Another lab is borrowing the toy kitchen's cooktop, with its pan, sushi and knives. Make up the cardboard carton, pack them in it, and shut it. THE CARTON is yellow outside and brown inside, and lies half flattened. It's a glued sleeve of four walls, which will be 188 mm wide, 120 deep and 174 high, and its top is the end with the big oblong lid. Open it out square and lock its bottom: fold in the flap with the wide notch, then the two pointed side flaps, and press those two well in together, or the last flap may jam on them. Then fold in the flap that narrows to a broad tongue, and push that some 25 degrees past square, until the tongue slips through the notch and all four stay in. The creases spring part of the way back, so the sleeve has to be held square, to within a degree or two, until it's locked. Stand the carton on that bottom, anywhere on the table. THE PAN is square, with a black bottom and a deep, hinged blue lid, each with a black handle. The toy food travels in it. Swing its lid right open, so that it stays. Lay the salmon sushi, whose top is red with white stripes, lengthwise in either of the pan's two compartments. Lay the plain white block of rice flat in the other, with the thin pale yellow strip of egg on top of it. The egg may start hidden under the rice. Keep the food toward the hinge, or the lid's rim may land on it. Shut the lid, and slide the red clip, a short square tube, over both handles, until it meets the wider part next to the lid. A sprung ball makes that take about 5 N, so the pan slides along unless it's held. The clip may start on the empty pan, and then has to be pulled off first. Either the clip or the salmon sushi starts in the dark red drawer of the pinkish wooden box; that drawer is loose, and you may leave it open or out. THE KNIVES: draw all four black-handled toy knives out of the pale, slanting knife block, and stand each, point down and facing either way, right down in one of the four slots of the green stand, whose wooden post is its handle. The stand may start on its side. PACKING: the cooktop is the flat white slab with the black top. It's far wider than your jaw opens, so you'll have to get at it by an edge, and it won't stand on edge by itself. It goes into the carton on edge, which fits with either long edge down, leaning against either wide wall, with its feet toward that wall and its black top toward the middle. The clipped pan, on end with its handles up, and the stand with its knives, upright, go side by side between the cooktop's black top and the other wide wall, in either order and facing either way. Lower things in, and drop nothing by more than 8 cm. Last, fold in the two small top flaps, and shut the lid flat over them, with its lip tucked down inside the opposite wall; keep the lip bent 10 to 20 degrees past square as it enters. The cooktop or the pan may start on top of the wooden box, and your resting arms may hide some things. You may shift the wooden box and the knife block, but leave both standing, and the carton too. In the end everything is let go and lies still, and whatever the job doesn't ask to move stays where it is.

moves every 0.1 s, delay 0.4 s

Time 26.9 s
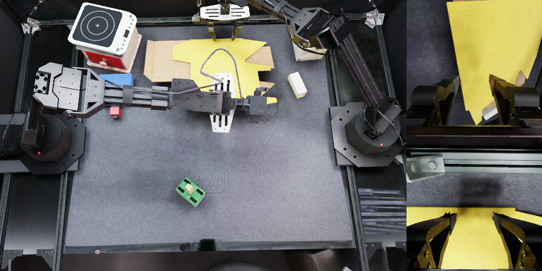C573 R513750410500598483400499498055 L515726344513591538504461592044

R494510480496498498500 L495498527504493498500
R494510480496498498500 L496502516504494498500
R494509480496498498500 L497505505505496499500
R494510480496498498500 L500513503507497499495
R494511479496498498500 L501523501510499499495
R494509480496498498500 L507527502510501498500
R494509481497498498500 L511525504510502497500
R494509481497498498500 L513523505509502497500
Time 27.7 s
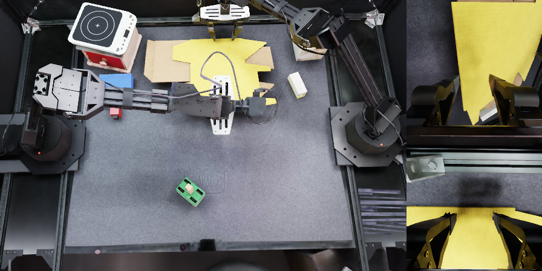C573 R513750410500598482400499498055 L514727343513590542498458591043

R494509482497498499500 L513521507508502497500
R494496487497498499500 L513519509508502497500
R493482492497498499500 L513517510507501496500
R501475492499496502500 L512516511507501496500
R509471495501495506500 L512514506506502496500
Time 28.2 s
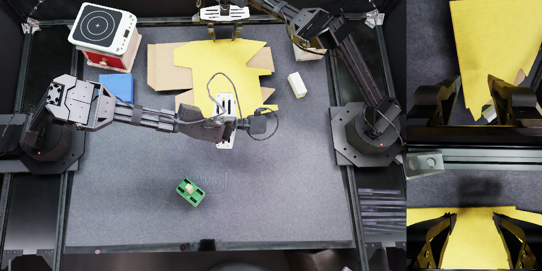C573 R513751409500598482400500497055 L518738339517583553499447585040

R521476492503493510500 L510513501506502497500
R529482488505492513500 L506514498506502499500
R532487484505492515500 L505508497503501499500
R533492481505492515500 L504502495
R533492479504492514500 L503502497
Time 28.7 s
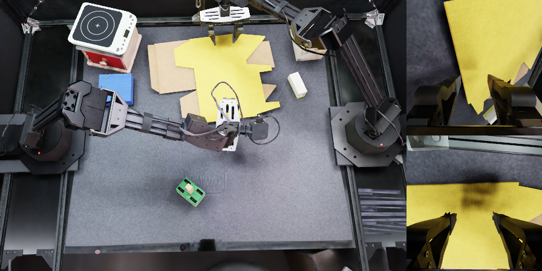C573 R514746404500598478401498490055 L522746343521577561497438579040

R532494479504491514500 L502501496
R523496487503495509500 L502501496
R520497488503496508500 L502500496
R519498487502496508500 L501502496
R519497488502496508500 L501501497
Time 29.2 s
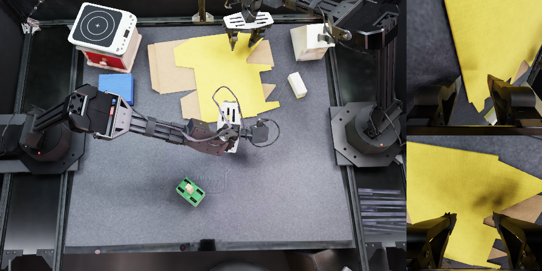C573 R527744397483597481406478473055 L523748343522574564498435576039

R516497491501498506500 L501501496
R511502493501499504500 L501501497
R509506494501499503500 L501501498
R507506496 L500500498
R506505497500500502500
